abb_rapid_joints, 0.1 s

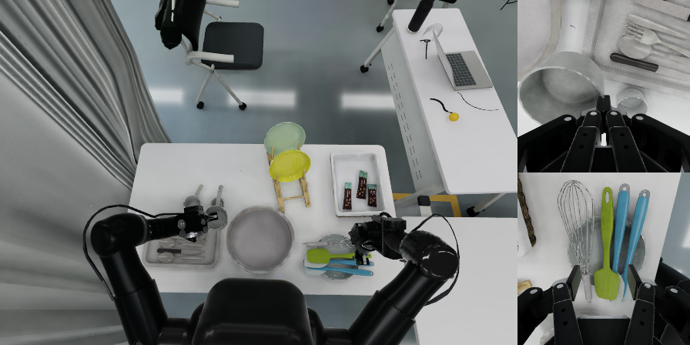R joints 107 -39 -67 94 -126 4 27, 289 -341 158, 0 0 -100, -100 -4 0, 60. L joints -107 29 46 -101 5 1 27, 374 214 168, 27 2 -96, -25 97 -5, 3. Camera 75 -9 1268, 41 2 -91, 4 -100 -1
T_ROB_R: MoveAbsJ [107.5,-38.7,-66.8,93.6,-126.0,4.4,27.1], vmax, fine, tool0;
T_ROB_R: g_MoveTo 59.6;
T_ROB_L: MoveAbsJ [-106.8,28.6,46.5,-101.5,4.9,1.1,27.3], vmax, fine, tool0;
T_ROB_L: g_MoveTo 3.0;

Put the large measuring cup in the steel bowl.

T_ROB_R: g_MoveTo 59.9;
T_ROB_L: MoveAbsJ [-104.2,18.9,41.7,-103.2,0.7,9.5,30.1], vmax, fine, tool0;
T_ROB_L: g_MoveTo 0.0;
